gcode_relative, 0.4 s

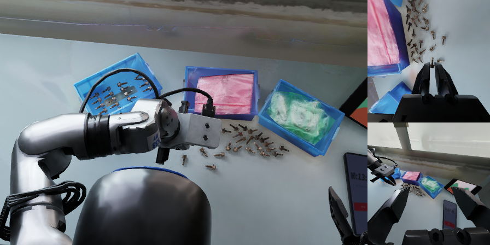R 163 -277 204, 90 35 -26, 35 -93 -4, 82. L 248 -11 56, 3 -32 -95, -99 8 -6, 8. Camera 29 -26 880, 30 3 -95, 8 -100 0

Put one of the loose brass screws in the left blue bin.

T2 G91 G1 X27.2 Y38.9 Z30.1 A4.6 B-6.5 C-9.7 S0.0
